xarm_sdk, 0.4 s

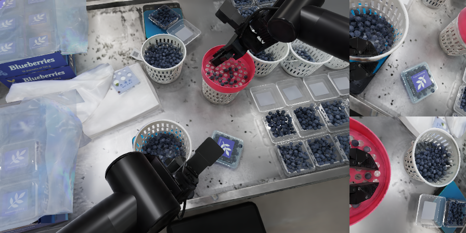R 631 -19 148, 33 32 -89, 71 -71 0, 24. L 276 179 142, 40 -23 -89, -80 -56 -21, 10. Camera 135 249 826, 40 -10 -91, -21 -98 1
right.set_servo_cartesian([631.1, -19.1, 148.3, 179.9, -27.4, 45.0])
right.set_gripper_position(196)
left.set_servo_cartesian([276.3, 179.4, 142.3, -166.6, -24.0, -60.4])
left.set_gripper_position(82)

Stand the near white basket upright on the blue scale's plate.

right.set_servo_cartesian([631.1, -19.2, 148.3, 179.9, -27.5, 45.1])
right.set_gripper_position(150)
left.set_servo_cartesian([276.5, 180.2, 141.4, -166.6, -24.0, -60.4])
left.set_gripper_position(367)
